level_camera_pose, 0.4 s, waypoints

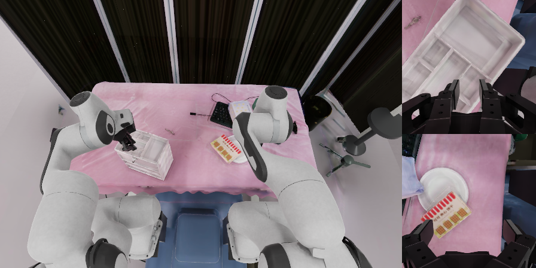R 251 850 434, 1 100 -1, -3 -1 -100, 85. L -279 854 408, 24 97 0, 34 -9 -94, 26. Camera 1159, 2 88 48, 100 -2 0
R563712358501600499497499400085 L430713352524597500534491406026

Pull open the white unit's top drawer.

L425714345538592507554484417013
